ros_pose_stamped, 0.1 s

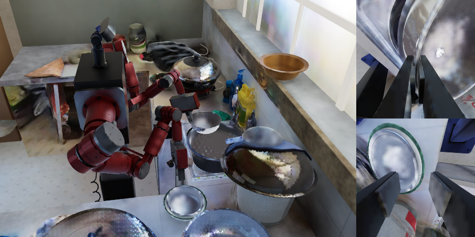R 302 -247 140, 2 -34 -94, -8 94 -34, 40. L 427 214 118, 30 -19 -93, 84 -41 36, 3. Camera 153 -1248 1134, 11 82 -56, 99 -14 0
right_pose: {position: {x: 0.3018, y: -0.2473, z: 0.1400}, orientation: {x: -0.040, y: 0.984, z: -0.173, w: 0.005}}
right_gripper: {position: 0.0405}
left_pose: {position: {x: 0.4273, y: 0.2142, z: 0.1180}, orientation: {x: 0.836, y: 0.517, z: 0.078, w: 0.164}}
left_gripper: {position: 0.0026}

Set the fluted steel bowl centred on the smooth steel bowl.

right_gripper: {position: 0.0401}
left_pose: {position: {x: 0.4209, y: 0.1778, z: 0.1200}, orientation: {x: 0.907, y: 0.383, z: 0.056, w: 0.167}}
left_gripper: {position: 0.0000}
